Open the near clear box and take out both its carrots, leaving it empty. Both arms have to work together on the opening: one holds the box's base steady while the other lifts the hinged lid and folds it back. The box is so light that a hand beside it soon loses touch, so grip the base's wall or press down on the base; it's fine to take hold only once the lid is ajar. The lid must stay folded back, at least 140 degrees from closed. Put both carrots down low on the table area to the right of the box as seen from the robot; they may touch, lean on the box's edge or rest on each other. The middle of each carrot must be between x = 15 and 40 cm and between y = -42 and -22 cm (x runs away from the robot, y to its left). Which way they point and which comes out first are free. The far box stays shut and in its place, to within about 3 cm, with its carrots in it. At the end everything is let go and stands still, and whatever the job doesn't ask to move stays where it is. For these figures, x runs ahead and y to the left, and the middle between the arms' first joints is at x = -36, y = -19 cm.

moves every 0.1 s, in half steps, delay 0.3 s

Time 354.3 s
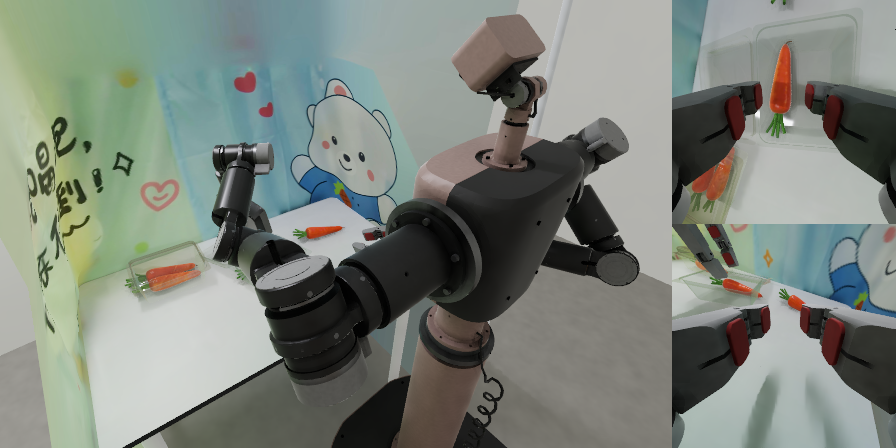C534 R519674479423536552551486585051e656633402 L441679471502593536577521440052e456598378

L498540500500500500518
L498538499500500500500
L505524495500502498500
L514514488497504497500
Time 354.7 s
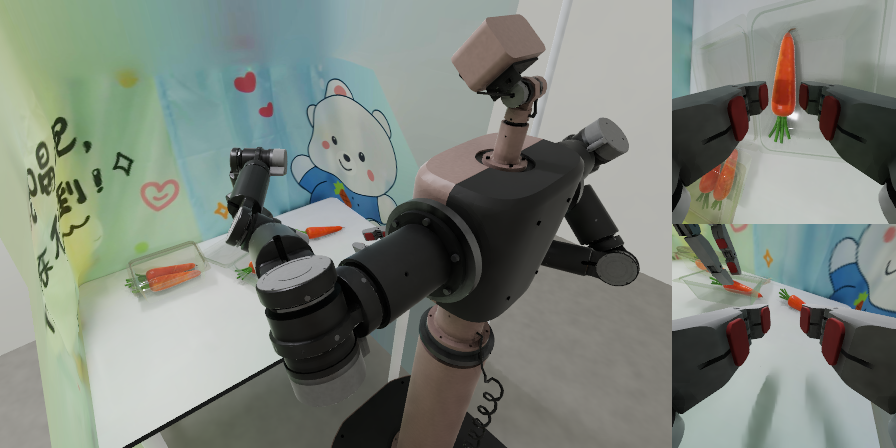C534 R519674479423536552551486585051e656633402 L440687473496595532575524439045e461595382

L518508481495506495495
L523508478494508493500e498488500
L525506477494506493511
L523504476492504494500
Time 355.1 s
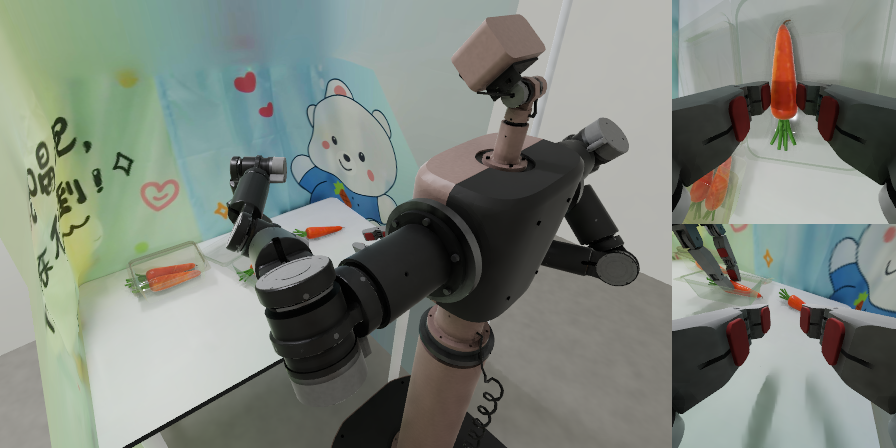C534 R519674479423536552551486585051e656633402 L441690472498595532574523437041e461597382

L520504481495504495500
L517504486497502497512e492510494
L510510491
L503512495498500499500
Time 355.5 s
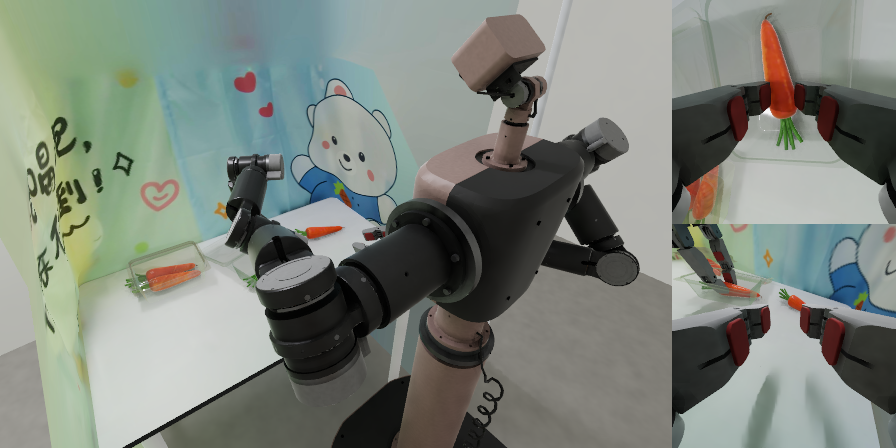C534 R519674479423536552551486585051e656633402 L446691467504596527572516432042e460595382

L501512498e508488506
L500508498500500498505
hold
L500502500500500500506
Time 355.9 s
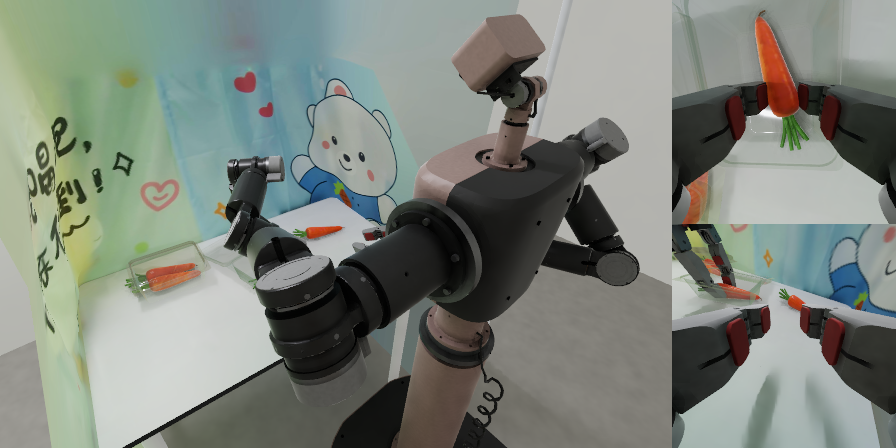C534 R519674479423536552551486585051e656633402 L448694465506597525572514432047e460596381

hold
hold
hold
hold
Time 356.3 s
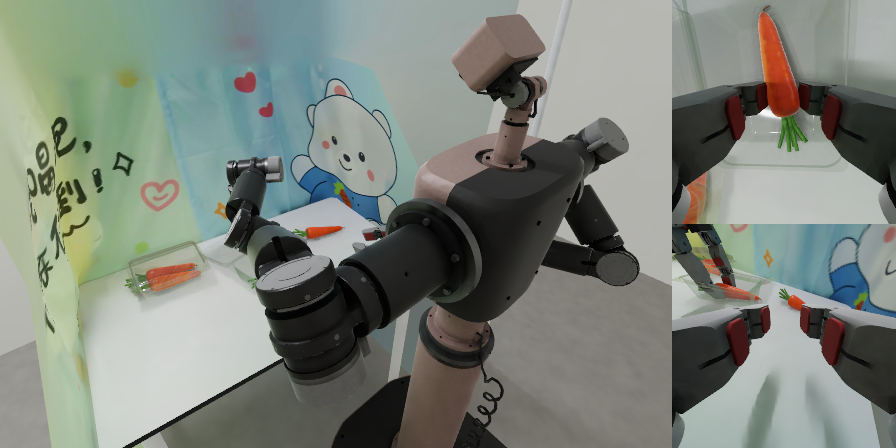C534 R519674479423536552551486585051e656633402 L447694465506597525572513432042e460596382

L500498502500494500509
L503498503500486500509
L501500506500482500500
L502502508498480499500e510496508
L503502505498488499506e510492506
L500500502500494500495e497508497
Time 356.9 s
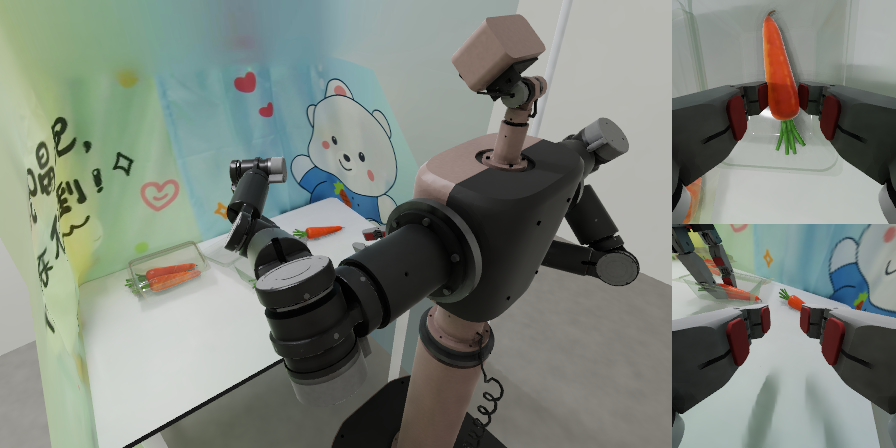C534 R519674479423536552551486585051e656633402 L449694466505596526577513437044e460597382

Le490516492
hold
hold
hold
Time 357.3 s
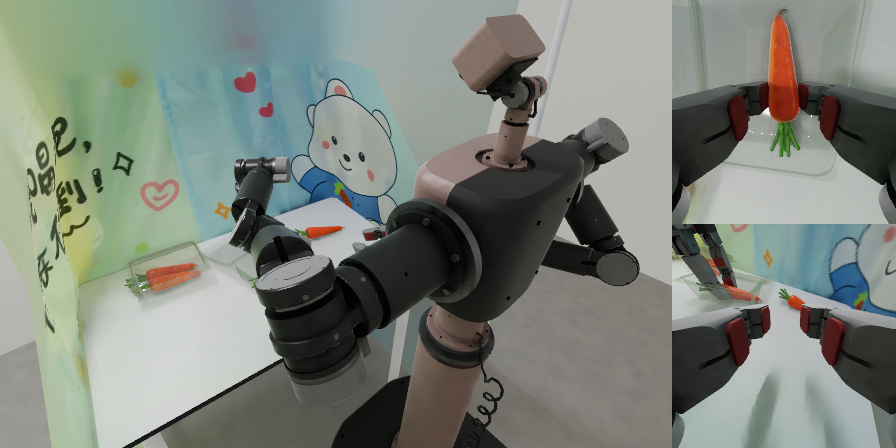C534 R519674479423536552551486585051e656633402 L449694467503596526582512444043e462596383

hold
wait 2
L500500498500500500496
L502500500
L500502500500500500508
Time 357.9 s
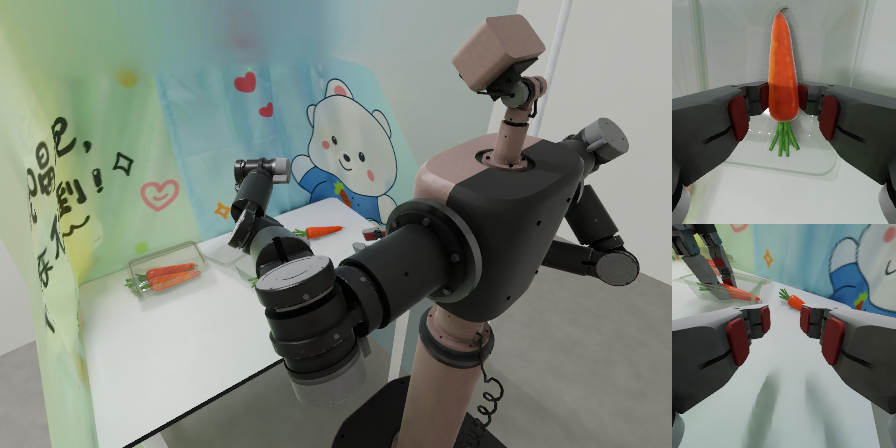C534 R519674479423536552551486585051e656633402 L448694467503597526582512444043e462596382

hold
L500500500500500500506
L500500500500500500510
hold
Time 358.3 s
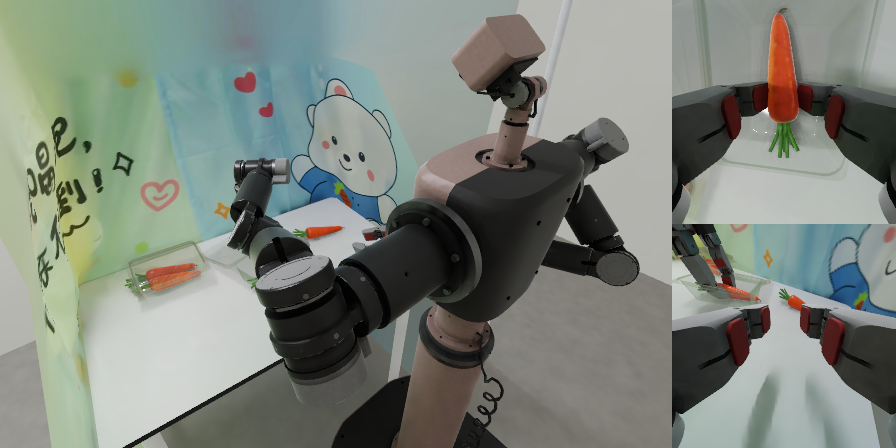C534 R519674479423536552551486585051e656633402 L448695466503597525582512444031e461597382

L500500500500500500505
L500500500500500500508
L500500500500500500507
hold
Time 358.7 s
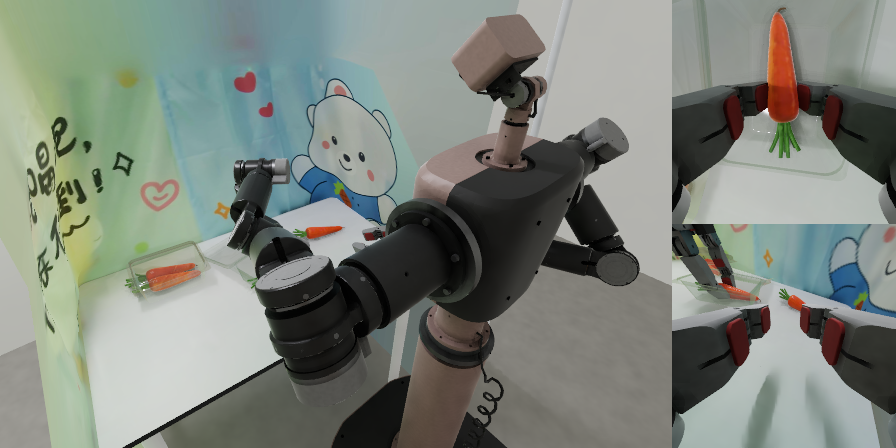C534 R519674479423536552551486585051e656633402 L448695466503597525582512444034e461597382

L500500500500500500506
L500500500500500500508
hold
L500500500500500500506
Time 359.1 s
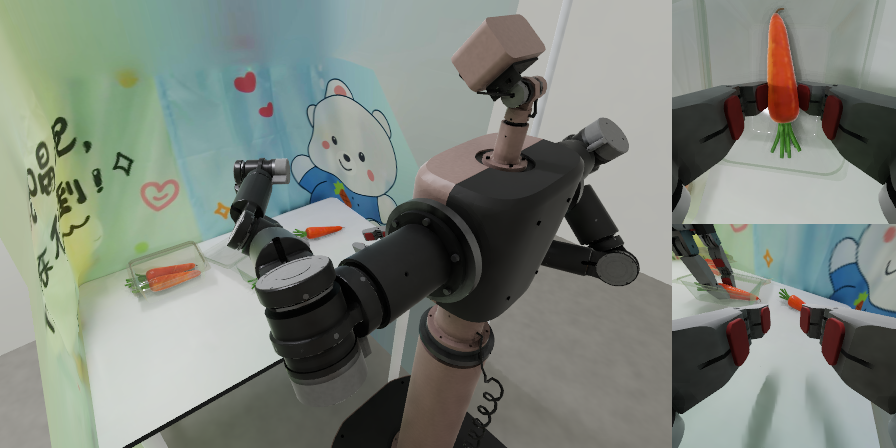C534 R519674479423536552551486585051e656633402 L448695466503597525582512444033e461597382

hold
L500500500500500500508
hold
L500500500500500500506
hold
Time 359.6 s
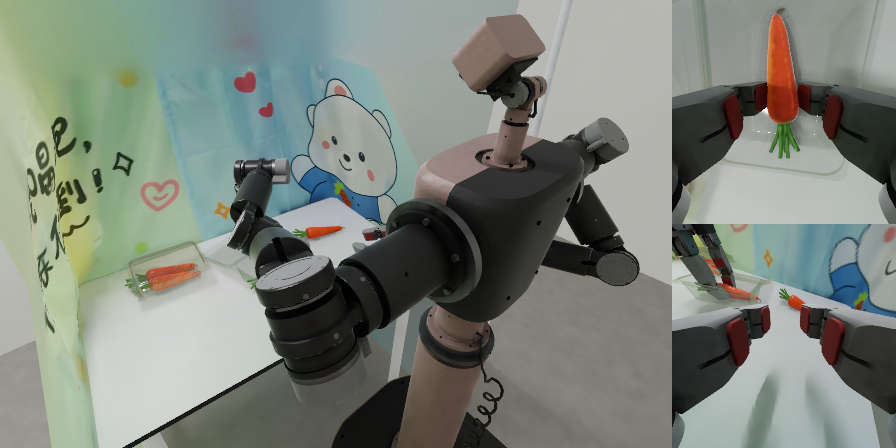C534 R519674479423536552551486585051e656633402 L448695466503597525582512444032e461597382

L500500500500500500505
L500500500500500500507
hold
L500500500500500500507
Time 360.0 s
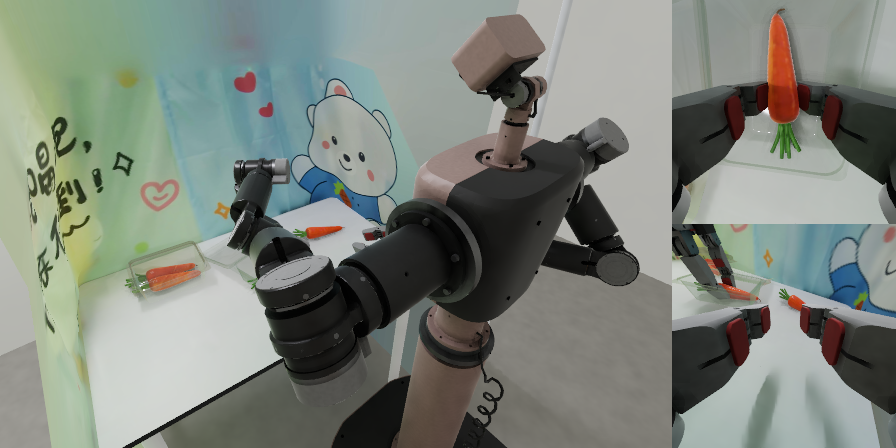C534 R519674479423536552551486585051e656633402 L448695466503597525582512444033e461597382

hold
L500502500500500500509
hold
hold
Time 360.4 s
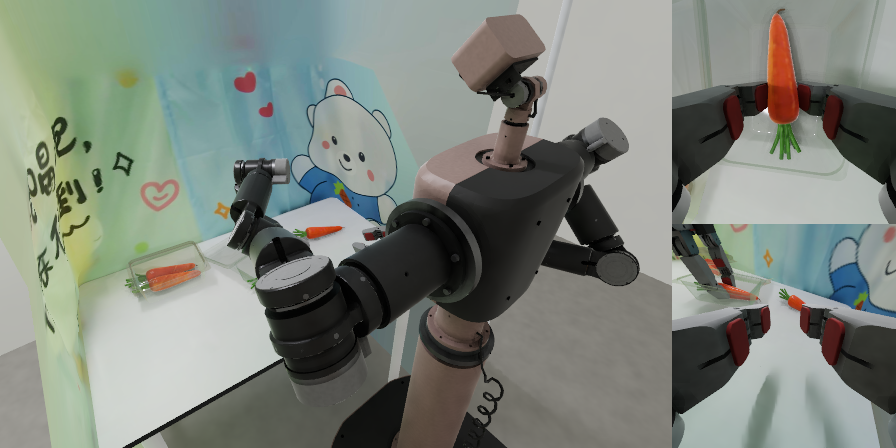C534 R519674479423536552551486585051e656633402 L448695466503597525582512444036e461597382

L500500500500500500508
hold
hold
L500500500500500500508
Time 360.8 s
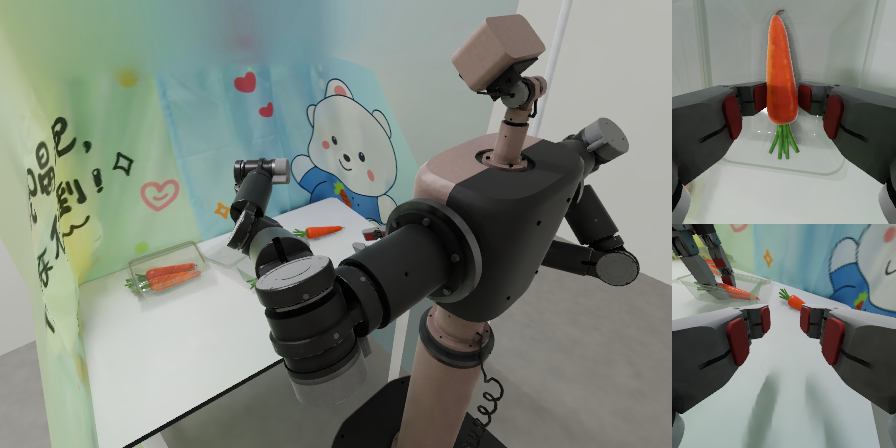C534 R519674479423536552551486585051e656633402 L448695466503597525582512444032e461597382

hold
L500500500500500500506
hold
L500500500500500500506
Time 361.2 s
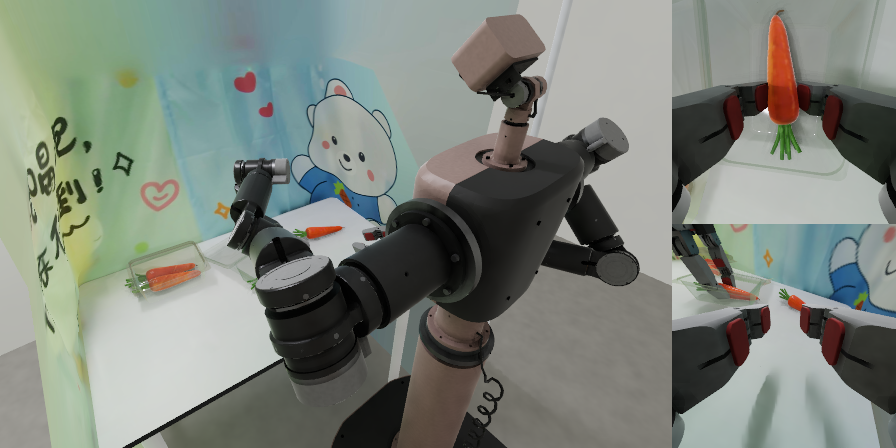C534 R519674479423536552551486585051e656633402 L448695466503597525582512444033e461597382

L500500500500500500508
hold
L500500500500500500506
hold
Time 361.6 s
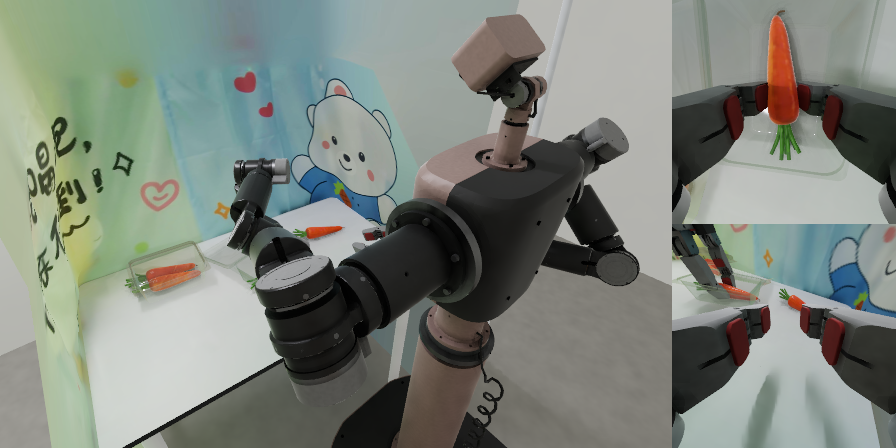C534 R519674479423536552551486585051e656633402 L448695466503597525582512444033e461597382

L500500500500500500508
hold
L500500500500500500506
L500500500500500500506
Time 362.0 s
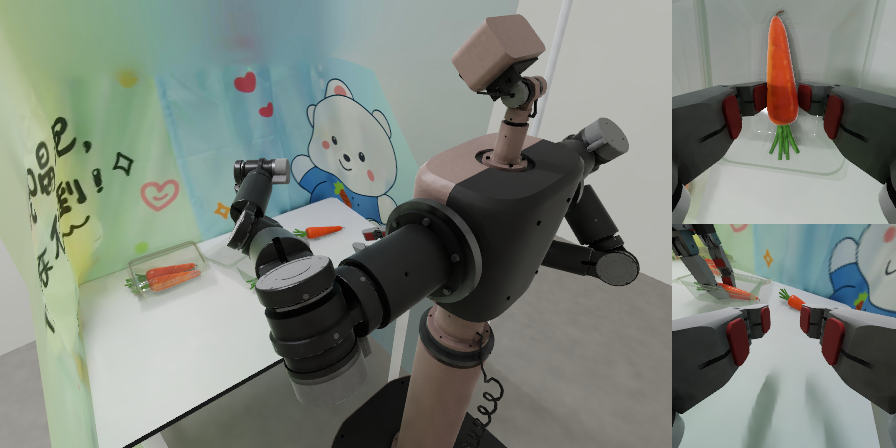C534 R519674479423536552551486585051e656633402 L448695466503597525582512444032e461597382

hold
L500500500500500500509
hold
hold
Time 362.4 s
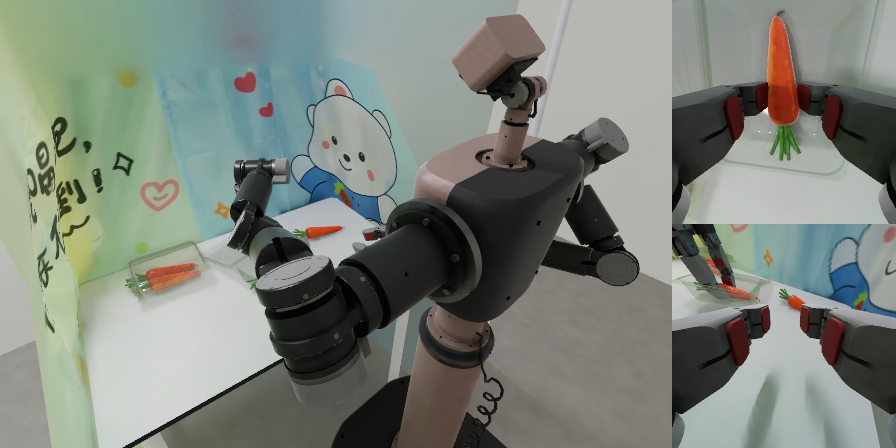C534 R519674479423536552551486585051e656633402 L448695466503597525582512444035e461597382

L500500500500500500508
hold
hold
L500500500500500500506
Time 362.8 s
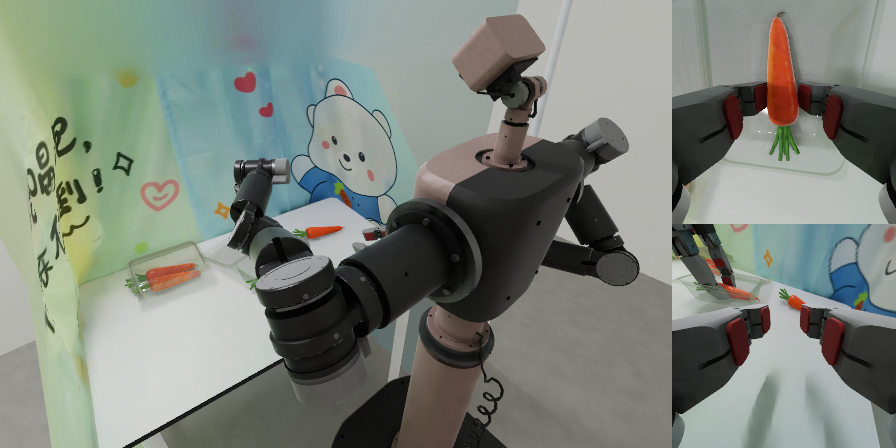C534 R519674479423536552551486585051e656633402 L448695466503597525582512444032e461597382

hold
L500500500500500500506
L500500500500500500505
L500500500500500500507
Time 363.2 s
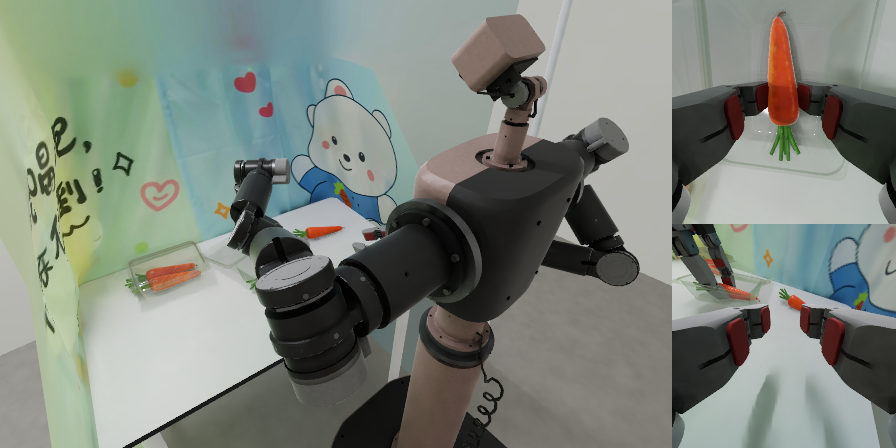C534 R519674479423536552551486585051e656633402 L448695466503597525582512444032e461597382

hold
L500500500500500500505
L500498500500500500505
L500496500500500500505
L500492500500500500507
L500490502
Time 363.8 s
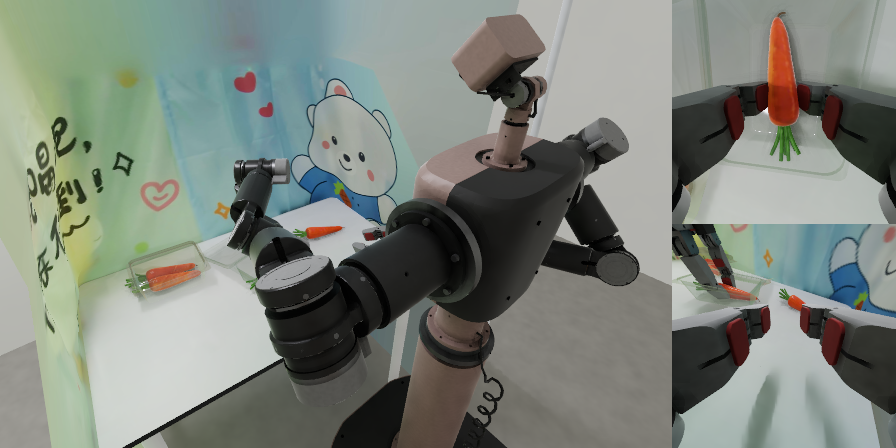C534 R519674479423536552551486585051e656633402 L448695466503597525582512444031e461597382

L499488502500500500507
L498486500
L498490500500500500505
hold
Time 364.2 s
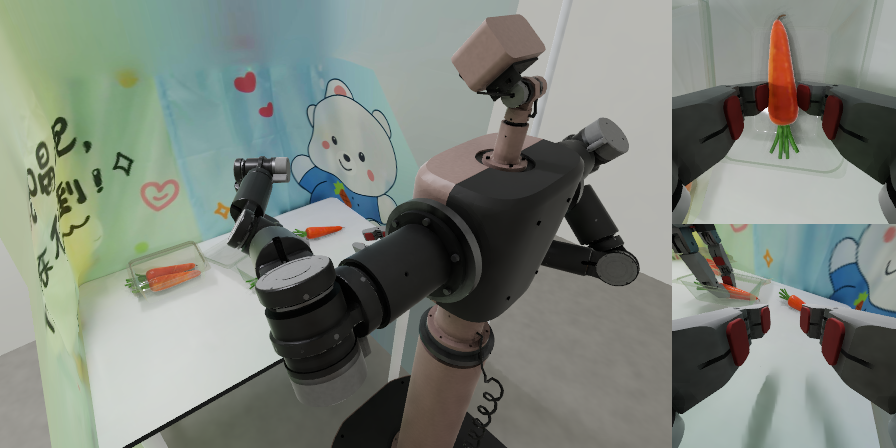C534 R519674479423536552551486585051e656633402 L448693467503597525582512444033e461596382

hold
hold
hold
L500490500
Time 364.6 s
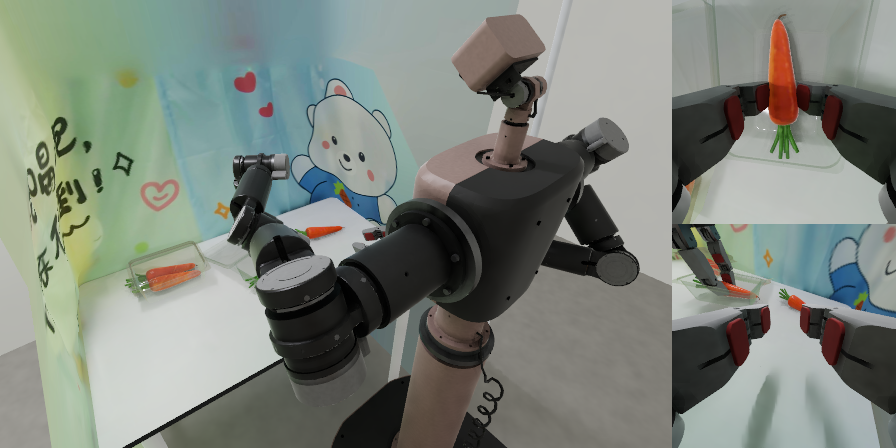C534 R519674479423536552551486585051e656633402 L448692467503597525582512444032e462594383

L500482500
L500474500e490502494
L500466500502502501500e486502493
L502458501e483502490
L500454502502504501500
L508448508506506501500
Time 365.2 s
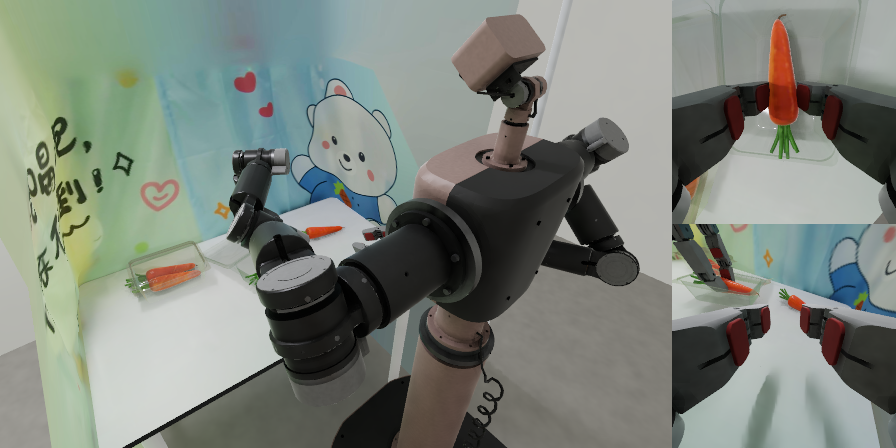C534 R519674479423536552551486585051e656633402 L448687467503597526581513443032e461593382

L516442515509508502500
L528446524511512503500
L541450533514516505500
L556464544515518504500
